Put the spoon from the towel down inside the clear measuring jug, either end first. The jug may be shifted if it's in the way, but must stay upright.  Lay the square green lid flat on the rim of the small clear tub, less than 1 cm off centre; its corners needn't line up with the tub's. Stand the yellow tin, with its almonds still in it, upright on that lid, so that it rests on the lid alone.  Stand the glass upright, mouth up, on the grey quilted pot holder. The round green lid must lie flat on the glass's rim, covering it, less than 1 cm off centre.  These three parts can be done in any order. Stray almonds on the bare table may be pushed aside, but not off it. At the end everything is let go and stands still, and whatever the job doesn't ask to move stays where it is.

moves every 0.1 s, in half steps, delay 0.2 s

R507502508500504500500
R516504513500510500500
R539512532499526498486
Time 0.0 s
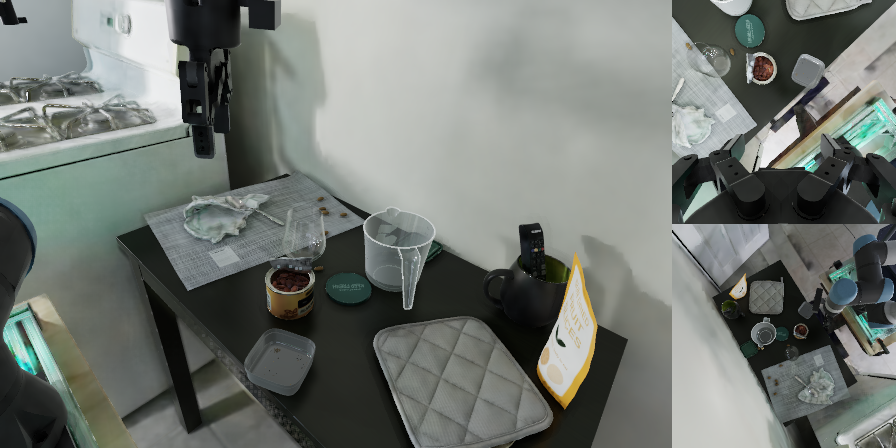C533 R464548363496600497505497400085

R559520549498538496486
R588528579496560495468
R610534600495578493468
R625538622495598493460
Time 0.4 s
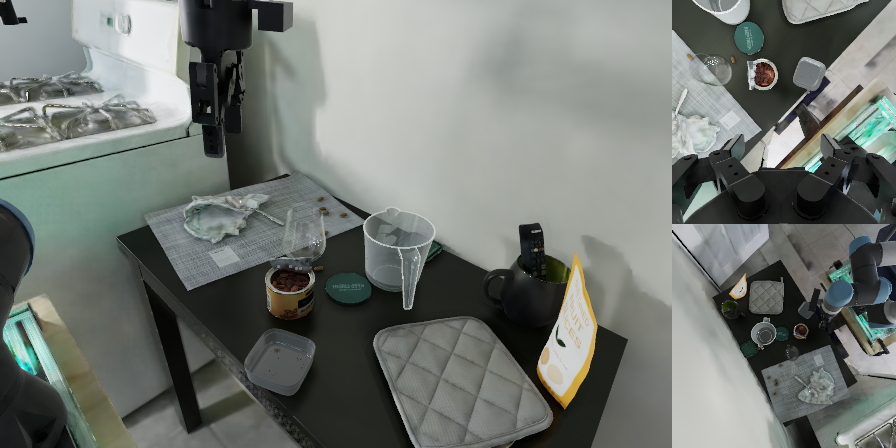C533 R468549366496600497496497400080

R635542635496610491460
R634540649496608491469
R633540658496600491476
R620534669498596490487
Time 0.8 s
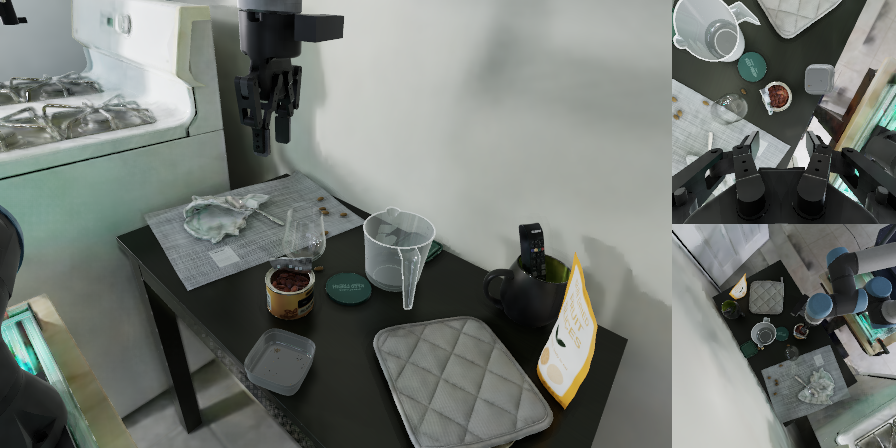C533 R482552380498600496460496409048

R612528679499592492500
R605538680499598492500
R603550678499602492500
R606580654500610489500
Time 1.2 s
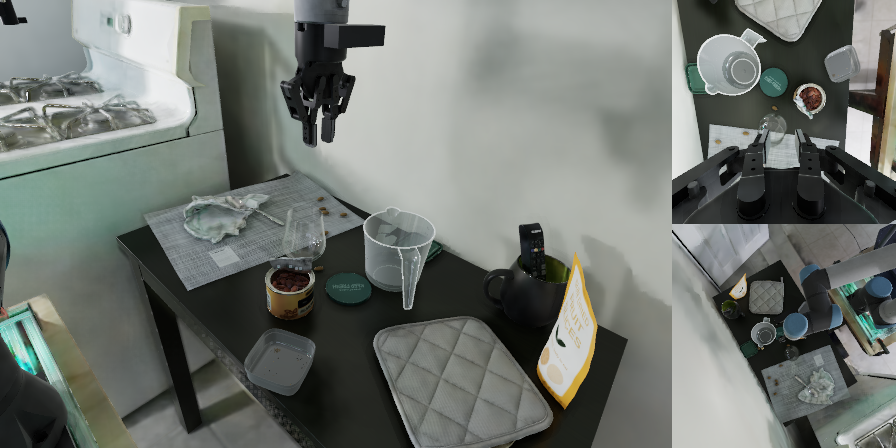C533 R497556400501600496426498433029

R610608632500618489500
R613638597501616487500
R613658571502614488500
R615672548502610488500
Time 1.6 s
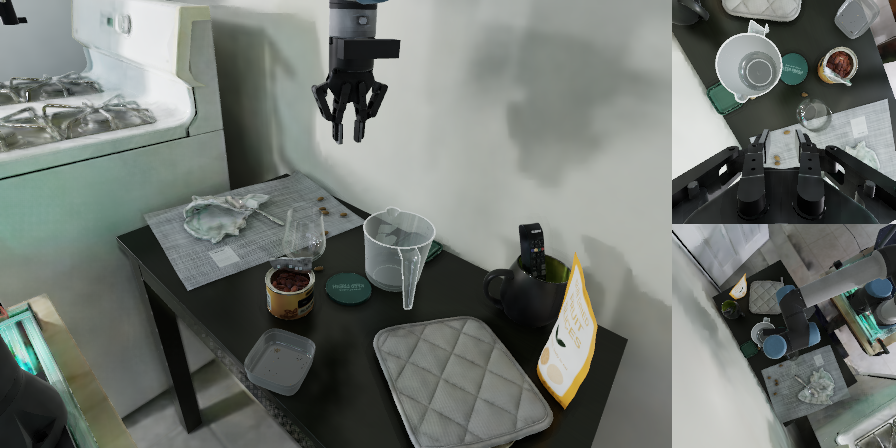C533 R510564419503600495404501472029

R613678534502606488500
R614680525502604488500
R612680519504602488500
R602666517504592490500
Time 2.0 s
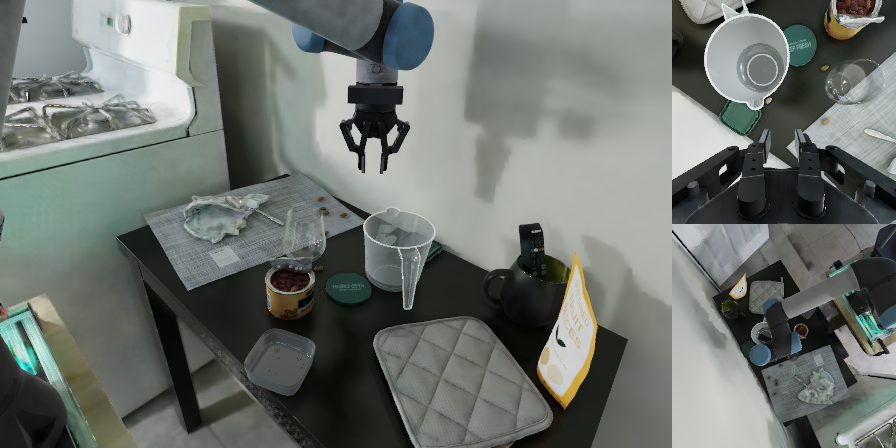C533 R524583427505600494402506518029

R591650513504582490500
R571618510503564492500
R554590506502548495500
R536560503501530497500
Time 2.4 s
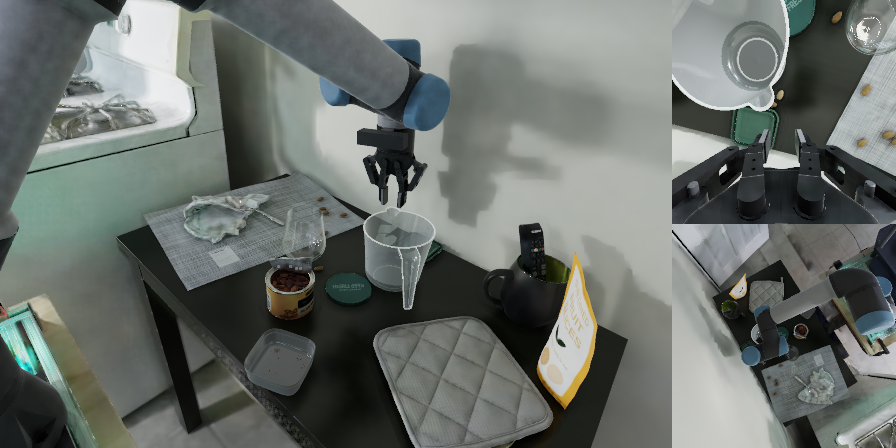C533 R537602429508599493416510554029

R522538500500518500500
R512522497500510500500
R506514498
R503510497
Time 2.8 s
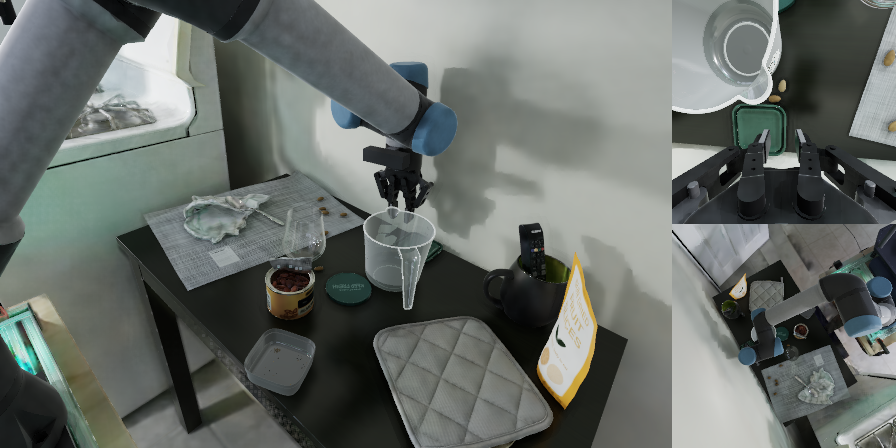C533 R542610430509599493426511566029

R501508497
R501506497
R501504497
hold
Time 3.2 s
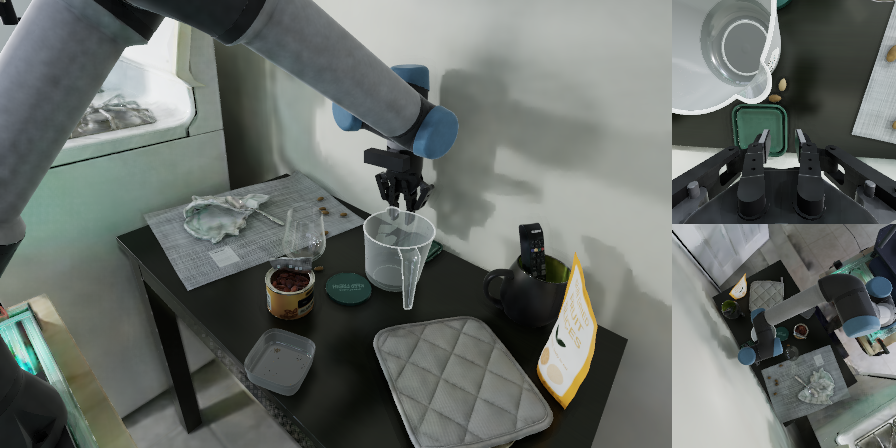C533 R542611430509599493427511567029

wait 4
R501510502
R503520503
R509546507
R513568510500498500500
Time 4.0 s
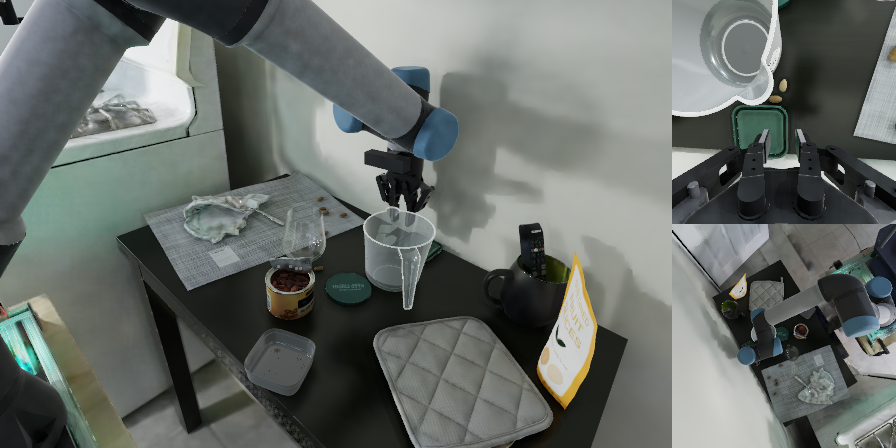C533 R543612430508599493427511567029

R515572509
R512568508
R509554505
R505540502
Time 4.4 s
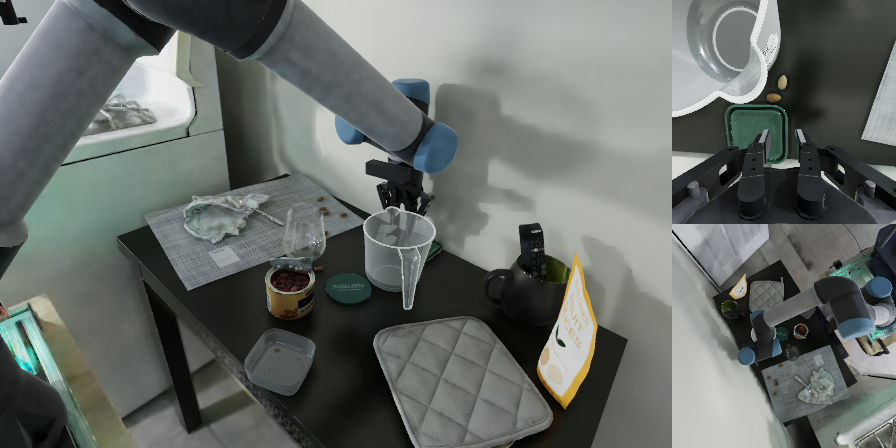C533 R544618431508599493427511567029

R504526500
R502514499
R502508499
R500504500
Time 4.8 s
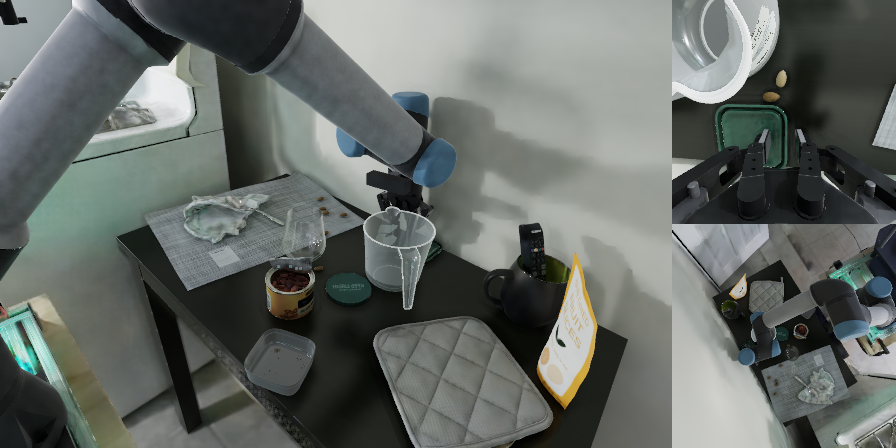C533 R545624431508599493426511567029

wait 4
R500502500
R499504498
R499504498500500500471
R500504500500500500471
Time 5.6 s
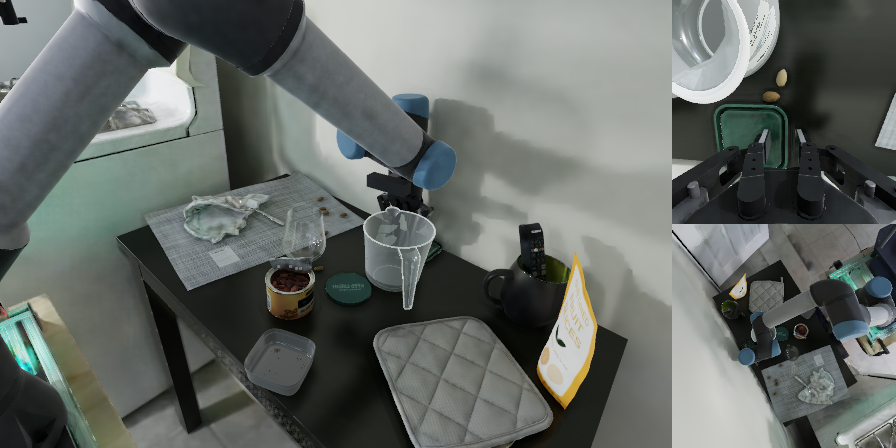C533 R545625431508599493426511567029

R499502498500500500471
R497502499
R497502499500500500482
R497502499498500501485
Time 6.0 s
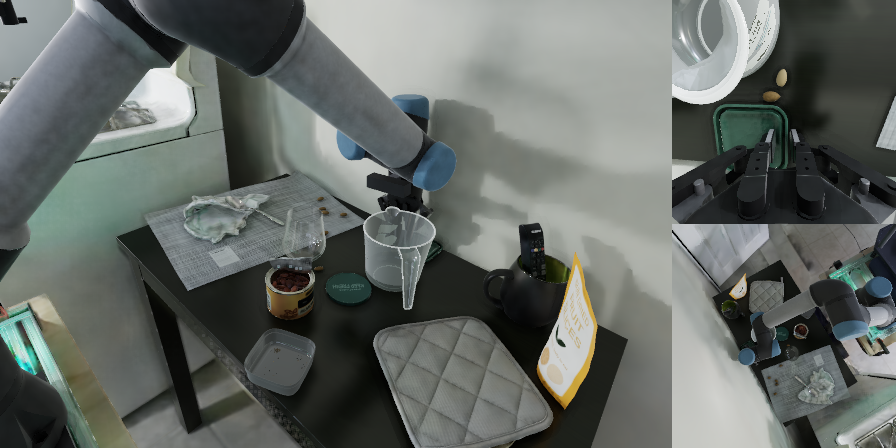C533 R545625431509599493426511567016

R497502499498500501485
R496490500498500501485
R492478501
R485444506
R478412509
R475368512500494500490
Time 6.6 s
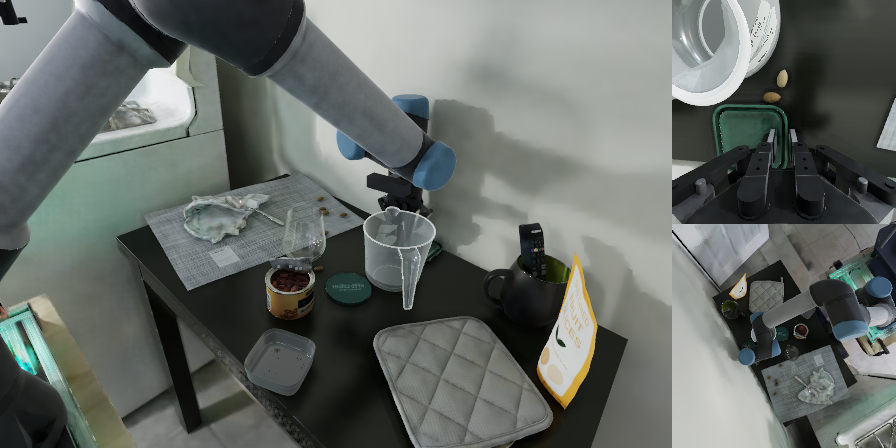C533 R545624431508599492426511567015

R476332514502488499490
R477310507503474501490
R478296500503460501490
R456314466503446501490
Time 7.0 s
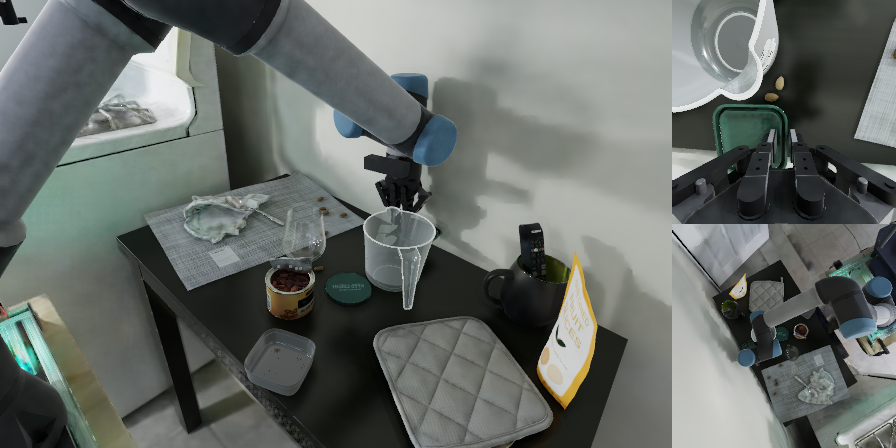C533 R542613432508599492425511565015

R434338432503436501490
R407380393503432501490
R387416365503432501490
R375448346503434501490
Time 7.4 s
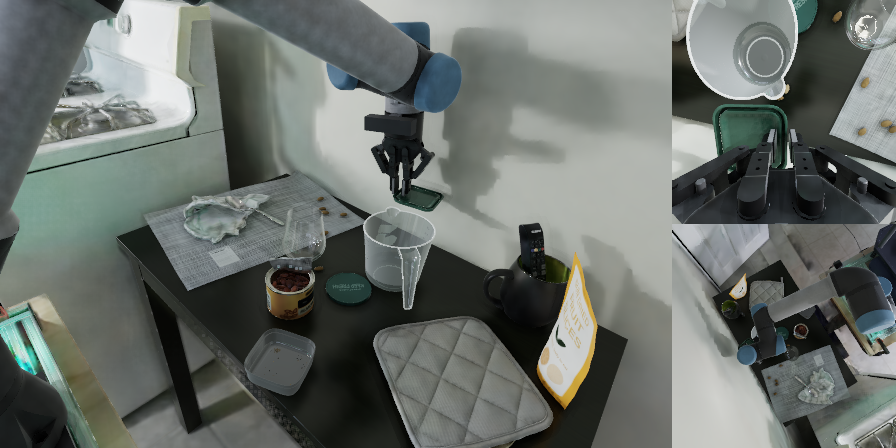C533 R538591428508600494414510549015

R367468338503436501490
R363482333503438501490
R361488332502438499490
R360494330502440499490
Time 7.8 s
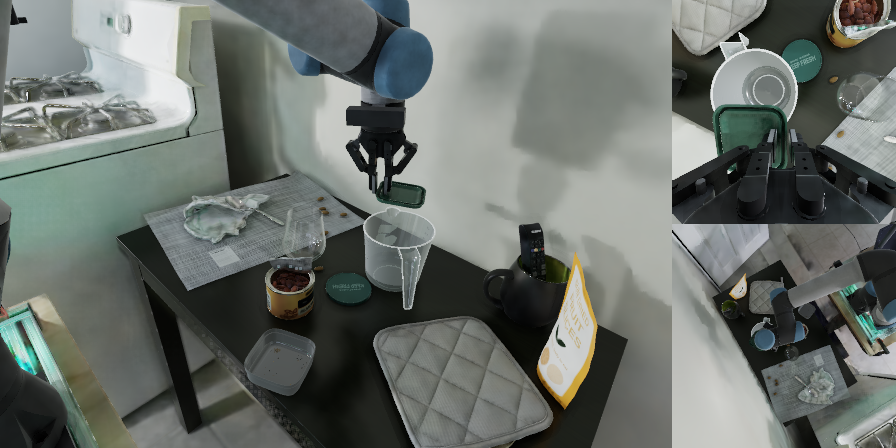C533 R524584411508600497403509523015

R360500330502440499490
R361512332502440499490
R361524334502438499490
R363542338503438497490
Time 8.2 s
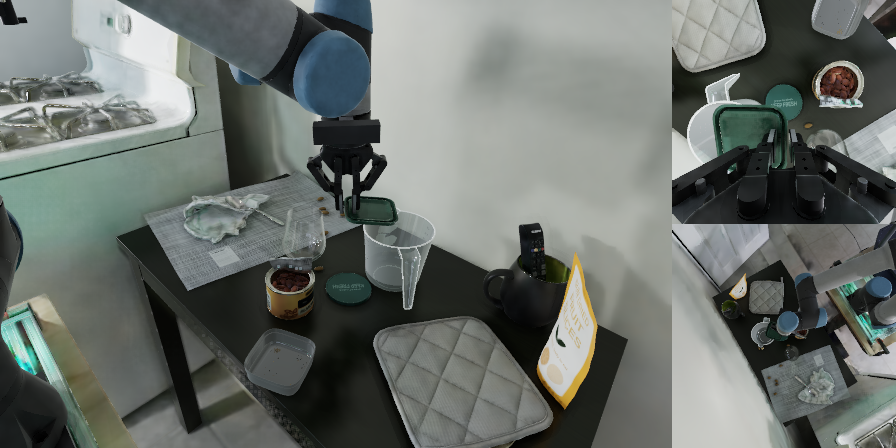C533 R507584390508600500400508498015

R365558343503438497490
R370578350503438497490
R374592355503438497490
R386596369500444496490
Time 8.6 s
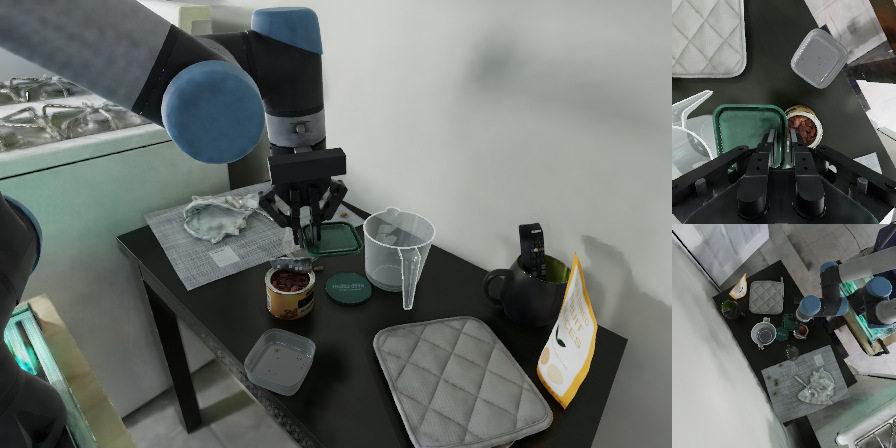C533 R491588370508600503404509473015

R397592384500448496490
R419576412500460496490
R439558434501470497490
R459536458501480497490
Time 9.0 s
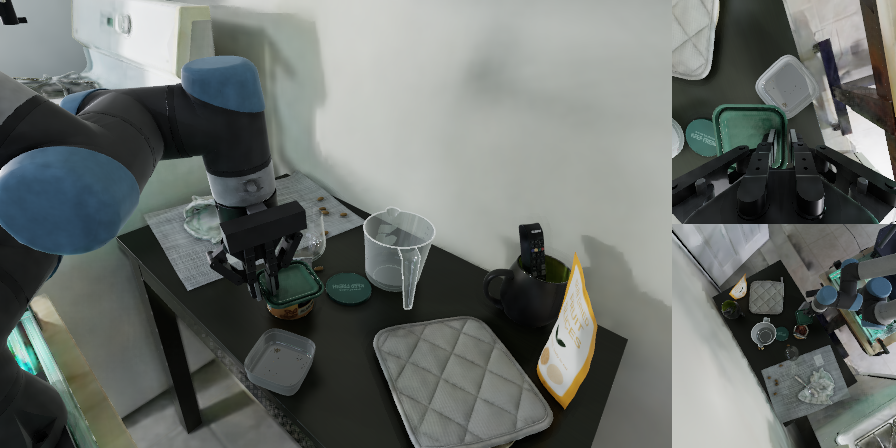C533 R477599353508600505413510451015

R476520477502488499490
R487510488502494499490
R494504496
hold
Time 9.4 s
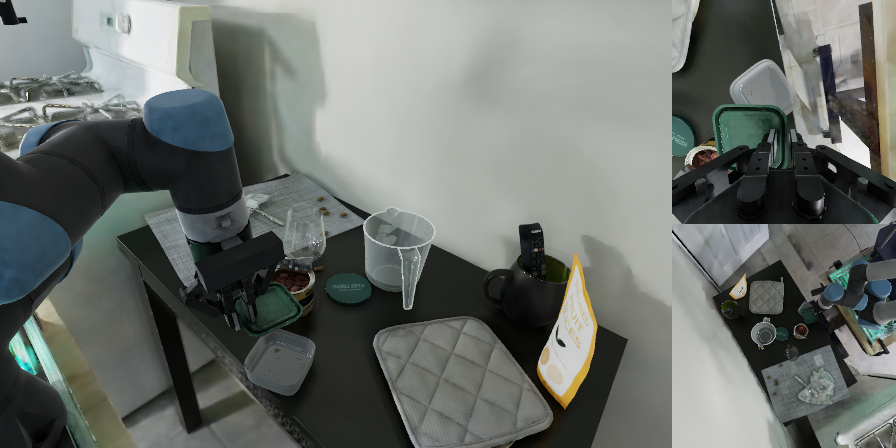C533 R471605347508599506419510443015

hold
hold
hold
hold
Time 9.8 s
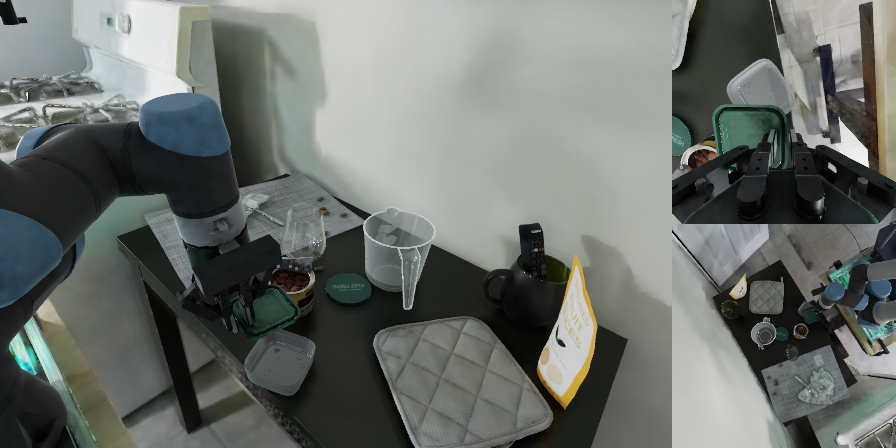C533 R470606346508599507419511442015

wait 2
R507504491
R514510481
R529526456
R543540435
R543554435
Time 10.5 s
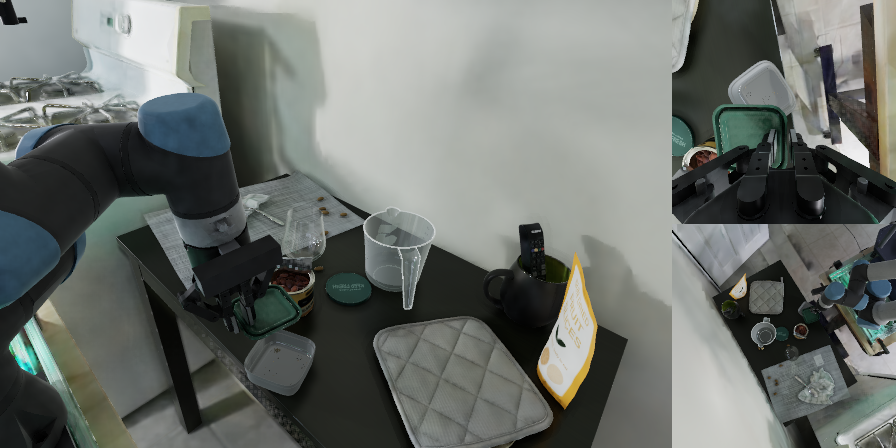C533 R471606346509599507419511442015

R537562442
R525558460
R514550475
R507536486
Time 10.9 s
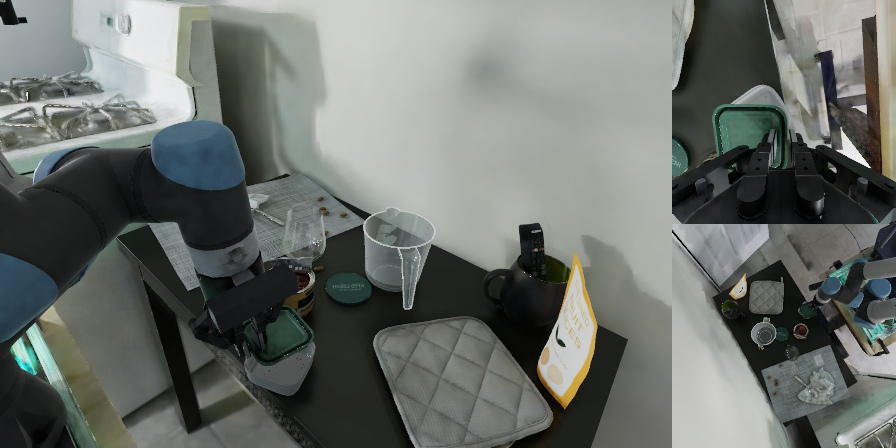C533 R476611339509599507419511442015

R502524495
R501514497
R499508498
R499504498
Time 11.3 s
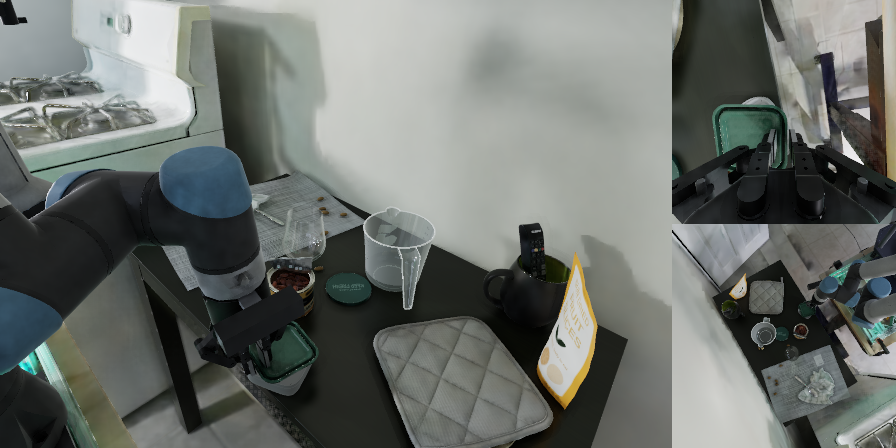C533 R478616336509599507419511442015

R497504499
hold
hold
hold
hold
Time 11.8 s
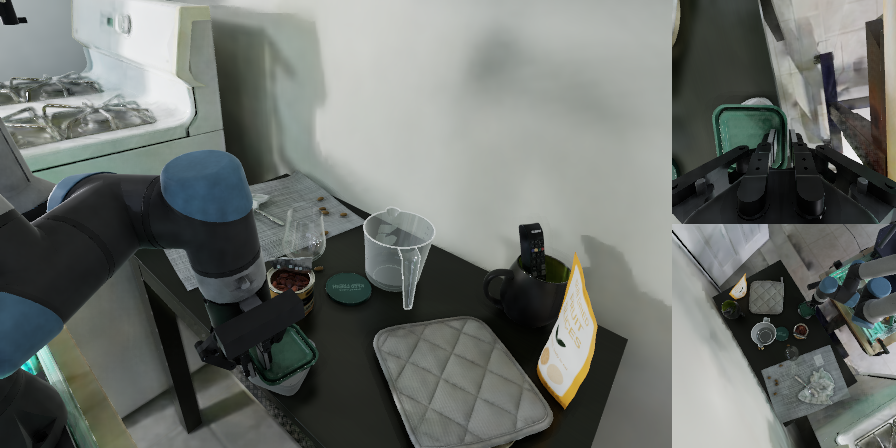C533 R478616336509599507419511442015

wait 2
R501498502499500498514
R501498502499500498511
R503498501500500500511
R502498499500500500511
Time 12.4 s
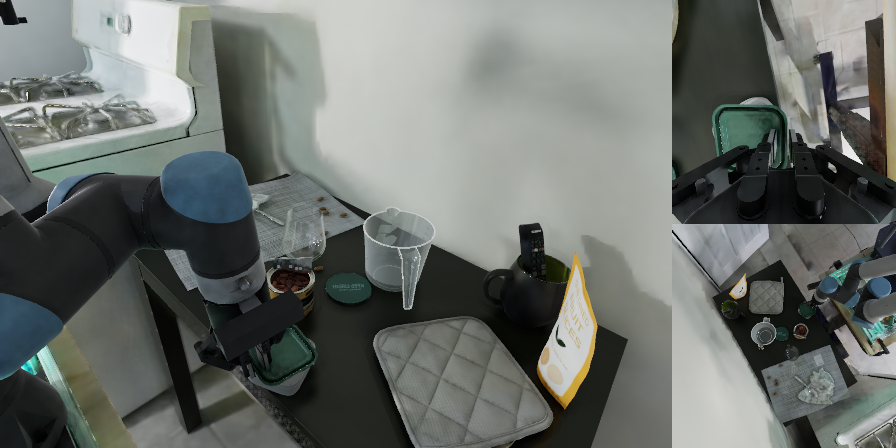C533 R477617336509599507419511442015

R500488500500500500508
R502476499
R501452519
R502432538496498502500
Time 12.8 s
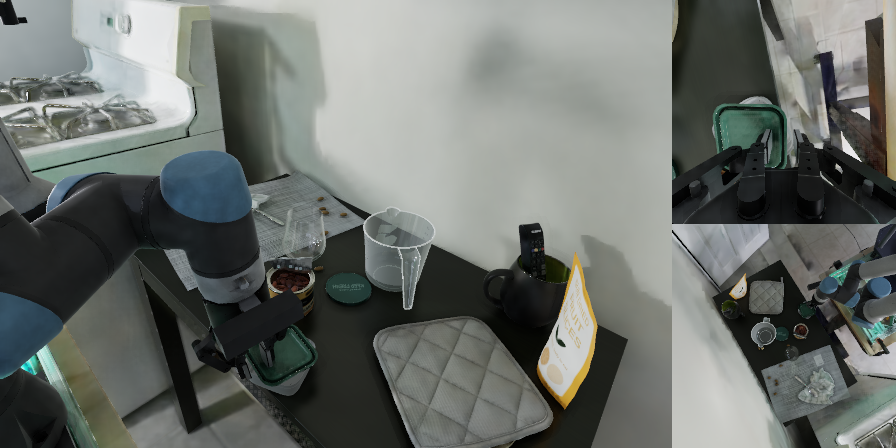C533 R477616336508599507419511442026

R501428582495498504500
R500428621492498507500
R497432652491496510500
R495436673491496510500
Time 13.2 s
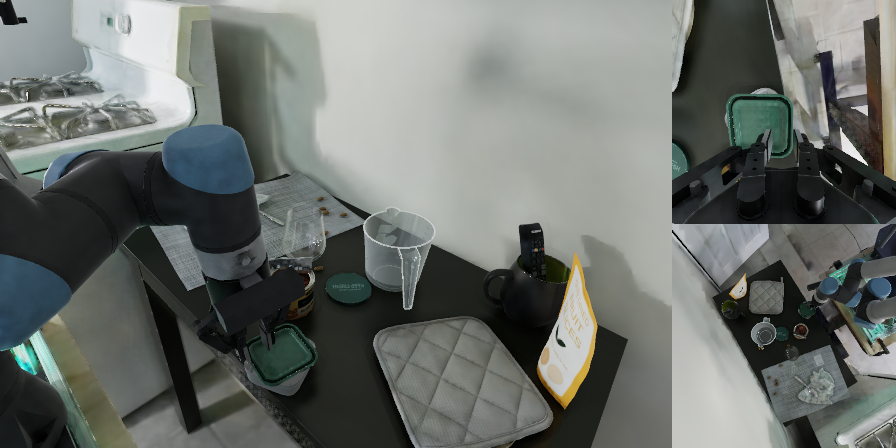C533 R477610341508600506419510442025

R493444669491496510505
R494450660491496510505
R495462627493498509506
R496472597494498507506
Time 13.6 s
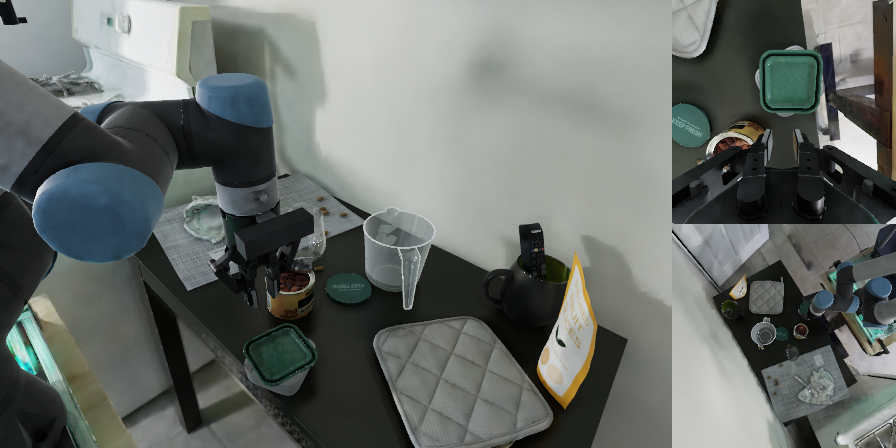C533 R477602359503600503420504440025

R498482564
R500490537
R499494520
R502498510
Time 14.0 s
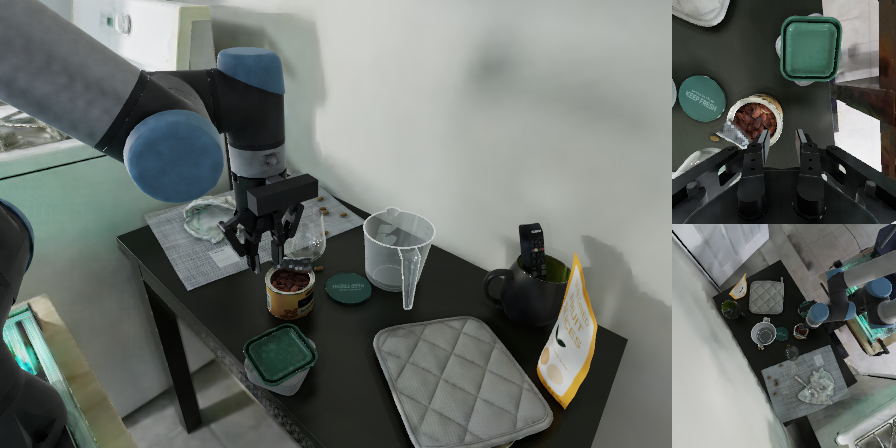C533 R476599372501600500420501439031

R502498504
hold
hold
hold
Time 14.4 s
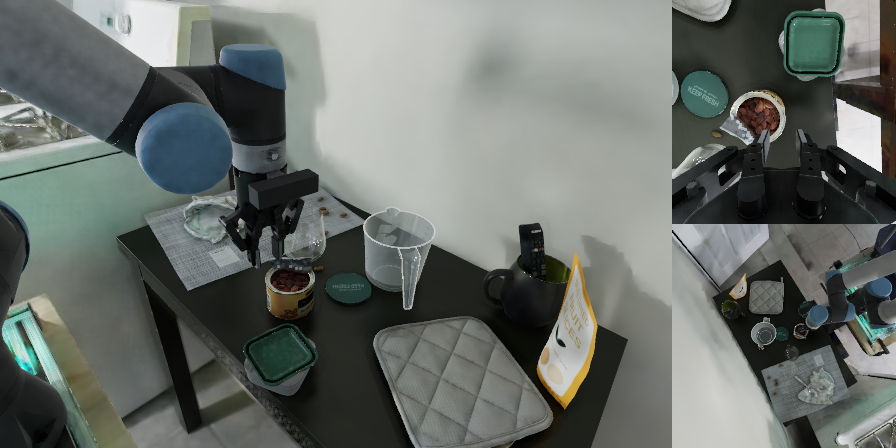C533 R476598374500600500421500439031

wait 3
R501510497
R505518496
R508544493
R508566488
R506576489
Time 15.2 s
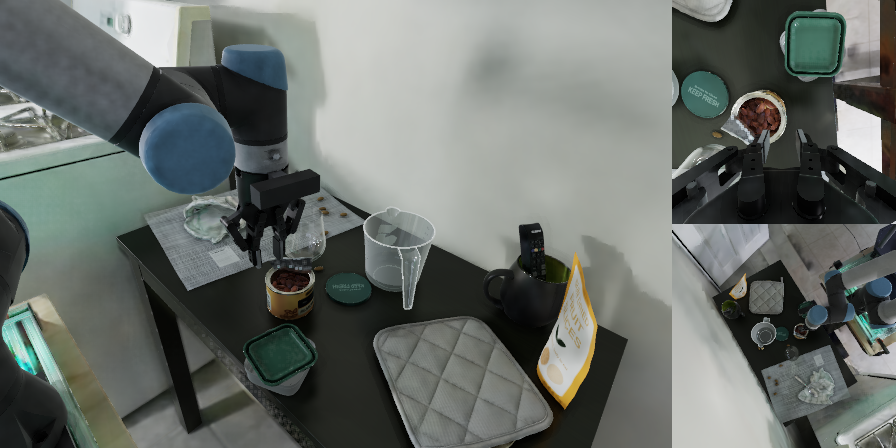C533 R477599374500600500421500439031

R504578490
R501568493
R500556496
R498540496
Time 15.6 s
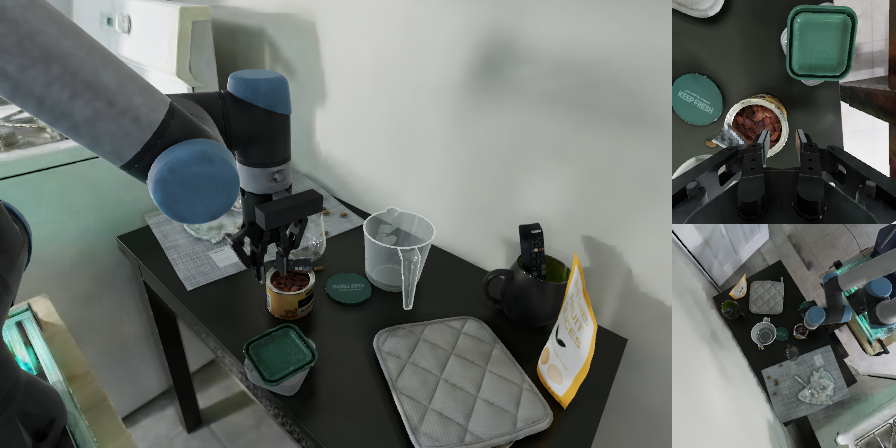C533 R478607373500600500421500439031

R497526497
R497516497
R497508497
R497506497
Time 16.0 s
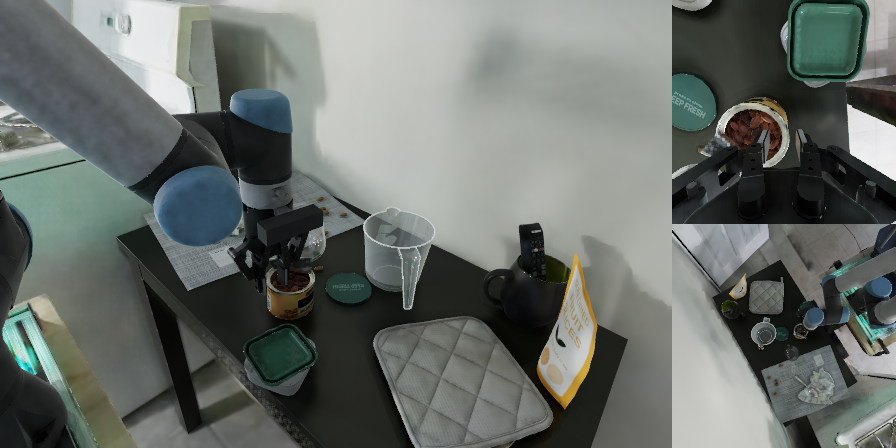C533 R478612373500600500421500439031

R497504497
hold
hold
hold
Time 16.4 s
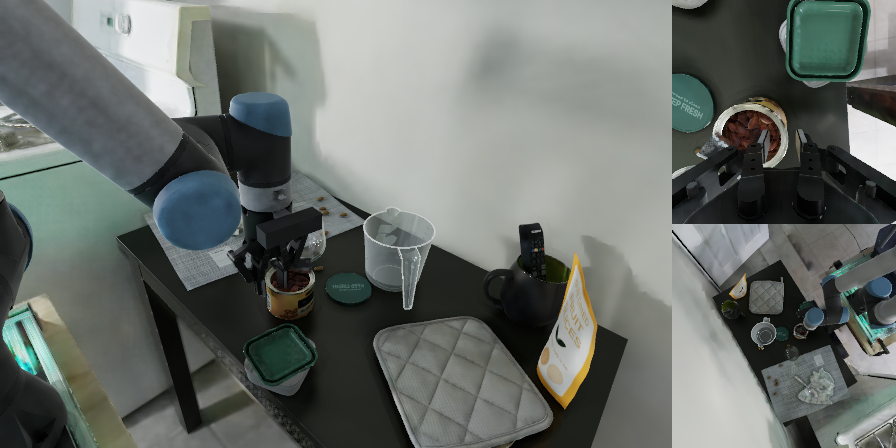C533 R478613373500600500421500439031

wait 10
R503498501
hold
hold
hold
hold
hold
R500500500500500500469
R500498500500500500469
R500498500500500500469
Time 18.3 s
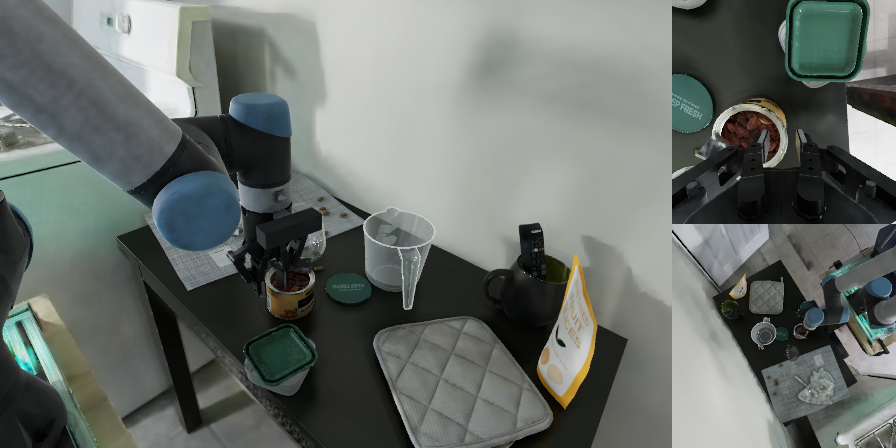C533 R478613373500600500421500439031

hold
R500500500500500500480
R500500500500500500489
R500500500500500500489
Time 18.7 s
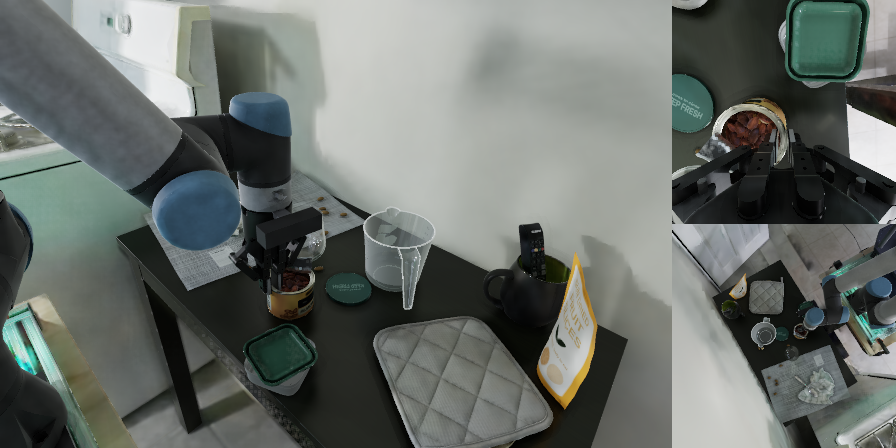C533 R478612373500600500421500439011

R500500500500500500489
R500490500
R500478500
R496446491500496500490
R495420483500492500490
R484404450500478500490
R477398421500466500490
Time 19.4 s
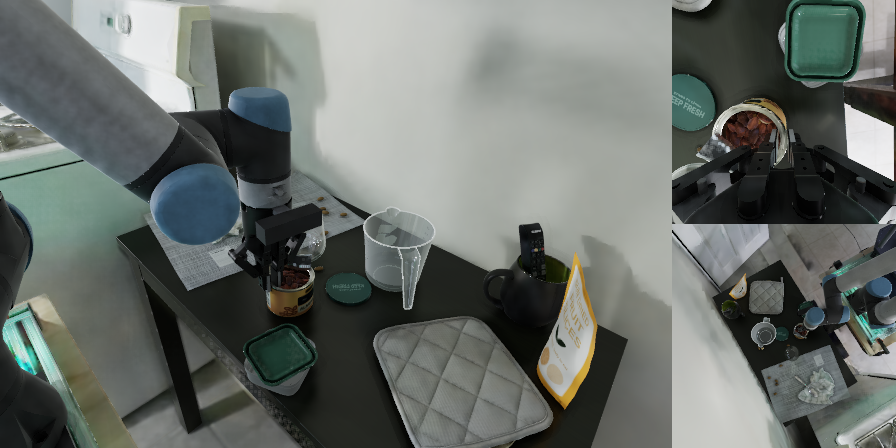C533 R478610372500600500421500439011

R464414385500450500490
R455434357501436502490
R451458352501434502490
R449478354501436502490
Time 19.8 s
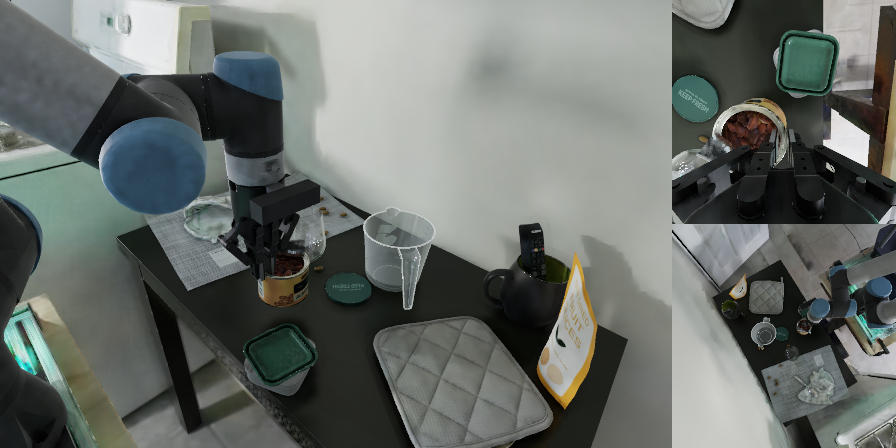C533 R476598364500600500429500429011

R459492383501450502490
R465500408501462502490
R476502441500476500490
R484504466500486500490
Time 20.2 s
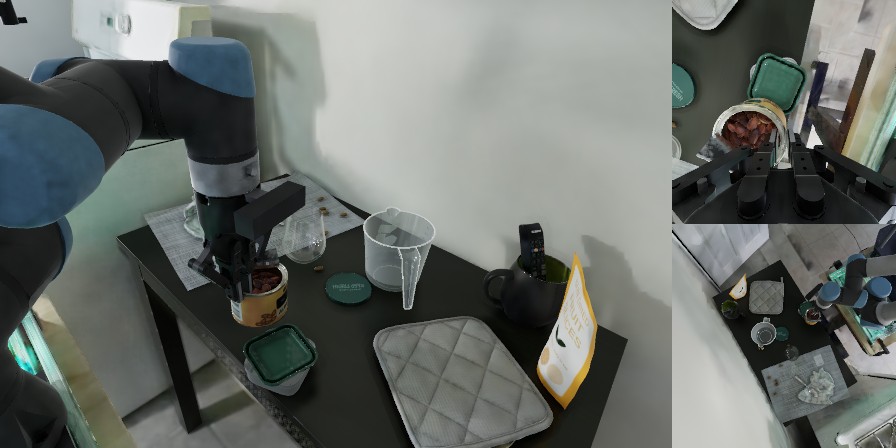C533 R471593347500600500450500414011

R489504483500492500490
R493504492
R494504496
R495506498
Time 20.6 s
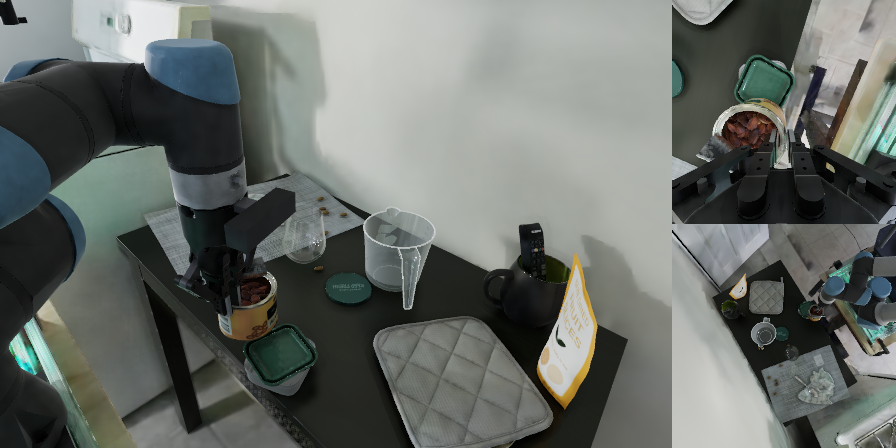C533 R469593341500600500457500410011

R497504499
R497504499
hold
hold
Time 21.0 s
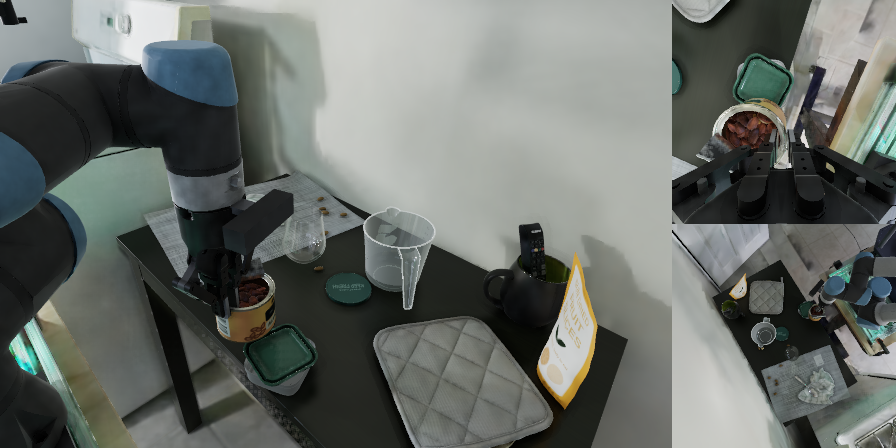C533 R468594341500600500458500409011

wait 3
R509502496
R517504493
R540510482
R560514473
R574524465
R584534462
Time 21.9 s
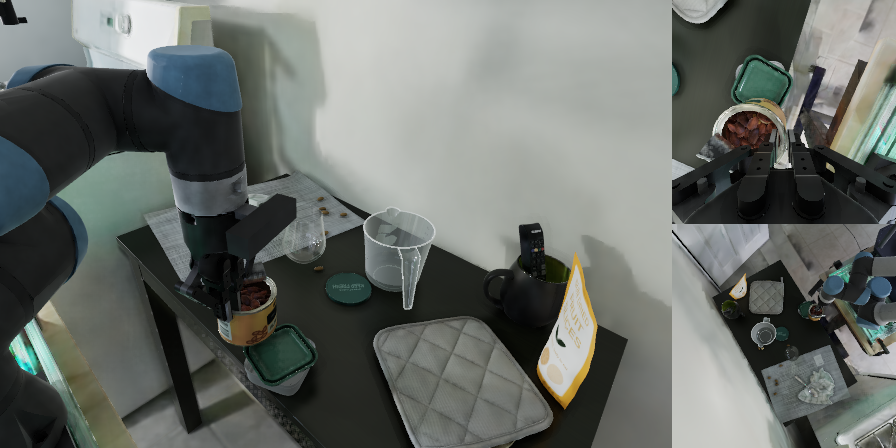C533 R470595340500600500457500410011

R570538470
R553538476
R533534486
R520528492
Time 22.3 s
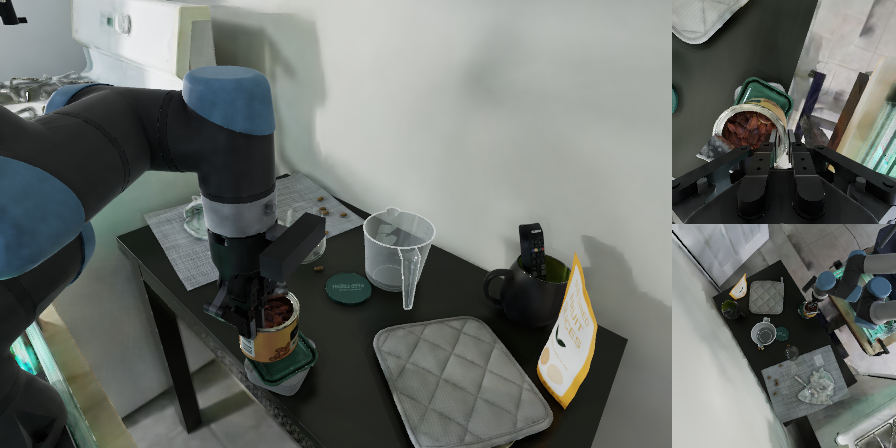C533 R478599336499600500457500410011

R511520495
R506512498
R502506499
hold
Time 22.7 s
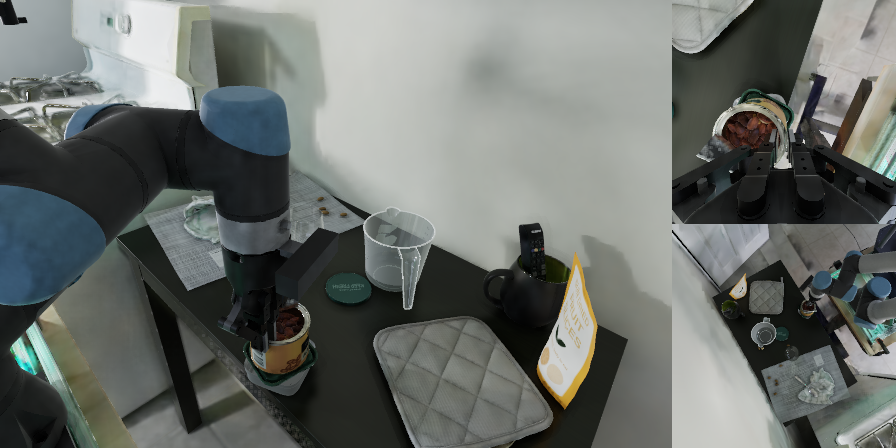C533 R481602335500600500457500410011

hold
hold
R500500500500500500519
R500500500500500500519
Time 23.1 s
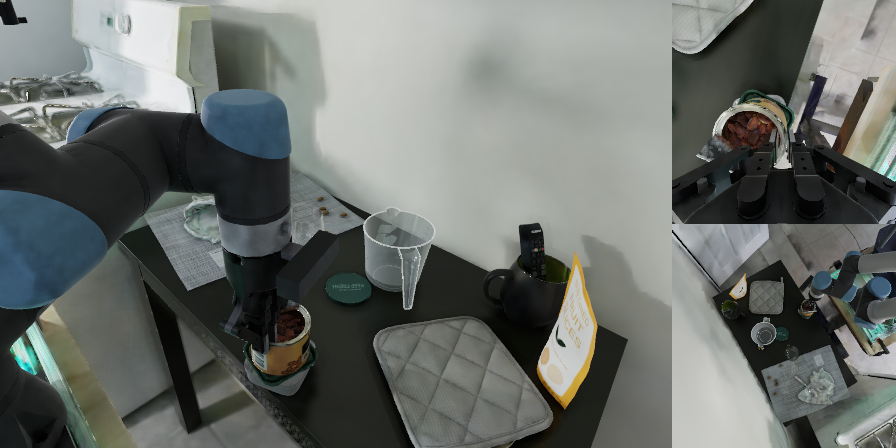C533 R481603335500600500457500410011

R500500500500500500519
R500500500500500500519
R500486500500500500513
R500474500
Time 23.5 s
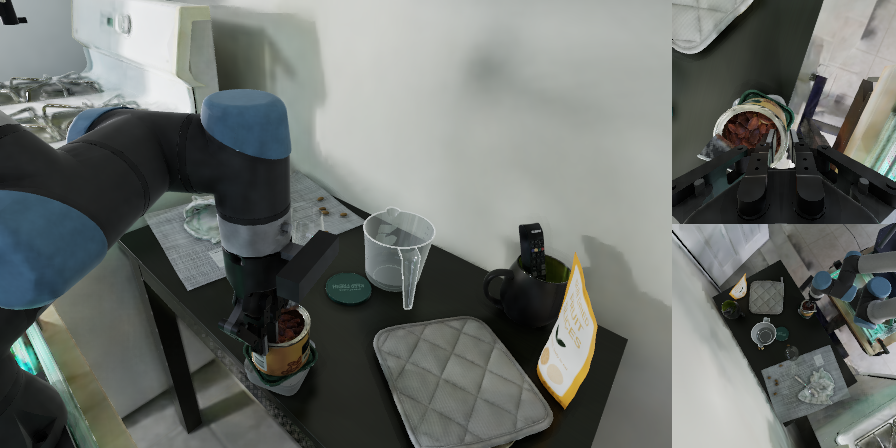C533 R481603335500600500457500410024

R502446510
R504420520500496500500
R508424563500484500509
R514436602500472500509
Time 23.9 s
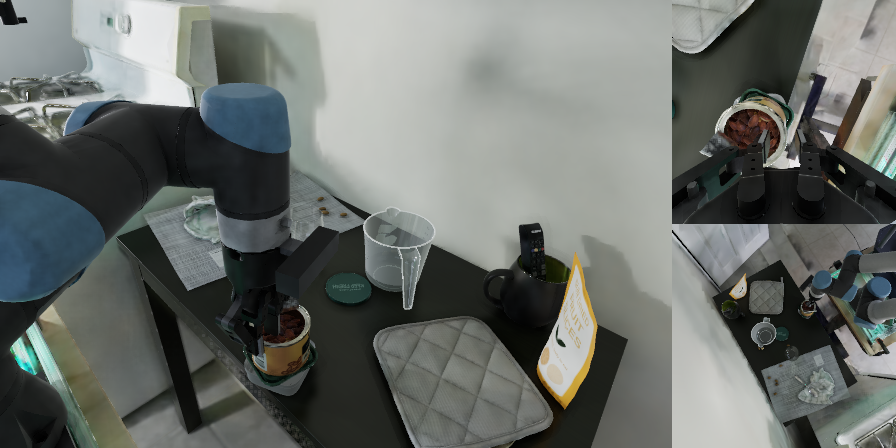C533 R481600335499600500457500410030

R517456648500460500518
R521472679500452500518
R522484703500446500521
R522490713500444500519
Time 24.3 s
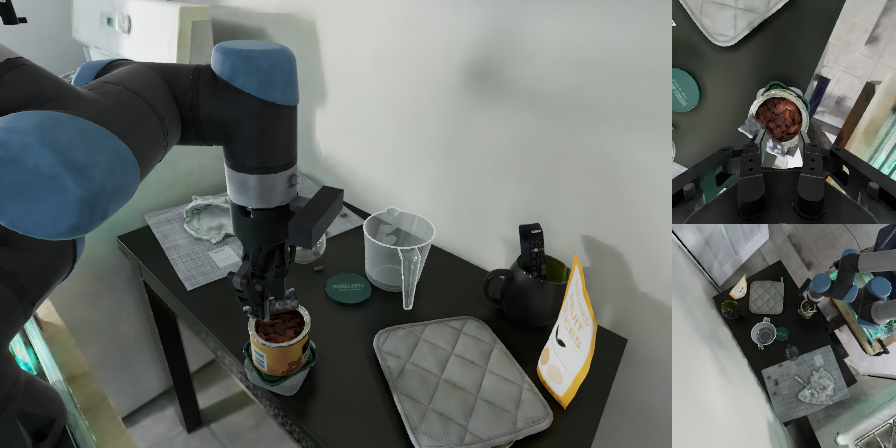C533 R482593345499600500466500406038

R523492722500442500522
R522494724502442499519
R523494726502442499521
R523494726502442499518
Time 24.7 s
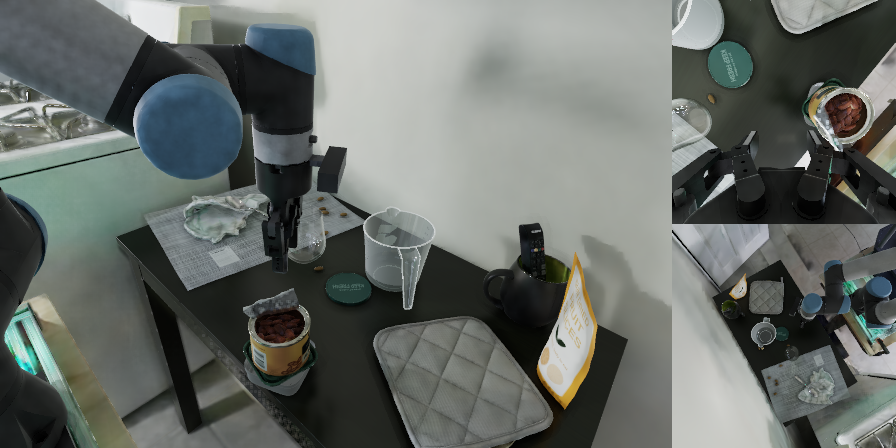C533 R485591369499600500489500401057

R520496710502446499518
R517496692500450500515
R512496653500460500511
R509498617500470500509
